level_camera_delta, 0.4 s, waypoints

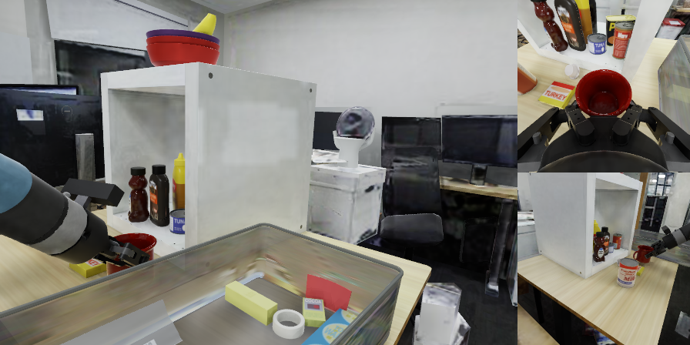R -226 273 537, 25 66 71, 94 0 -34, 78. Camera 330, 1 18 98, 100 -4 0

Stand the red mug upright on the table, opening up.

R500505500500500500465
